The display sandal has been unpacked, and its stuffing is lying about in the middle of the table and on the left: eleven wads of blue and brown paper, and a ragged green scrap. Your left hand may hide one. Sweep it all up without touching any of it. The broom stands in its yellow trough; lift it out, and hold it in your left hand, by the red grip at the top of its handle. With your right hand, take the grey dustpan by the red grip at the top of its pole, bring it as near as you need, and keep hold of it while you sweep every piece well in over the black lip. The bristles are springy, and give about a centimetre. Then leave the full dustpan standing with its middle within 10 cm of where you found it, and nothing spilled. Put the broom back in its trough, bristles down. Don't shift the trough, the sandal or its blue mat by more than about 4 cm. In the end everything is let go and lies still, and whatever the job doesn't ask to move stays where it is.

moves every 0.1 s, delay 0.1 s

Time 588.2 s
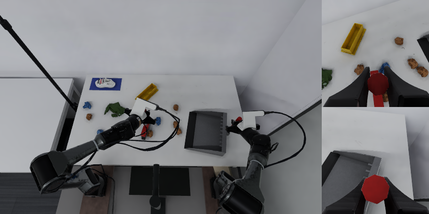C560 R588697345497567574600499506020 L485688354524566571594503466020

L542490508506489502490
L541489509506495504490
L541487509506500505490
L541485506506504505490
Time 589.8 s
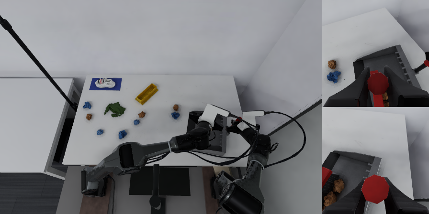C560 R588697345497567574600499506020 L552684345533563570591498458020

L467448504506493500490
L448443510506495501490
L437438513507495501490
L429447524507496501490
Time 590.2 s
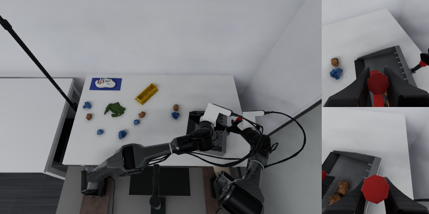C560 R588697345497567574600499506020 L549678344531564570592499460020

L427460533507497502490
L425476541506498503490
L423487544506498504490
L423491545505499504490
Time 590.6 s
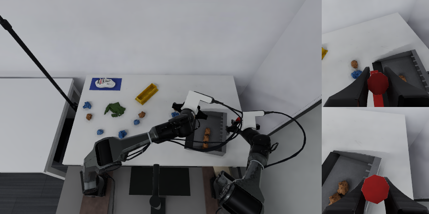C560 R588697345497567574600499506020 L530672354531565570592499461020

L424492544505500503490
L426491542505501503490
L428491540504501502490
L436490535504501502490
